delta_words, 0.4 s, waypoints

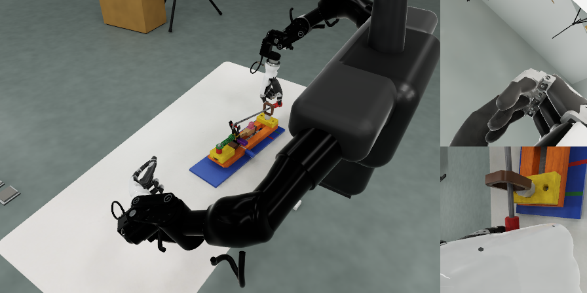R 221 760 1134, 31 69 -65, -59 68 43, 16, tips -36 126 219, -31 160 204, -40 120 158, -60 125 150, -80 130 142. L -183 633 687, 12 -33 94, -59 73 34, 27, tips 36 124 222, 32 167 207, 41 123 159, 61 128 151, 82 134 144. Camera 841, 0 65 76, 100 0 0

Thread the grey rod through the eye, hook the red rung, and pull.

R right 16 down 7 away 17 tipleft 1 close 16t500500500i500500500l500500500 L right 0 open 6t500500500i500499500
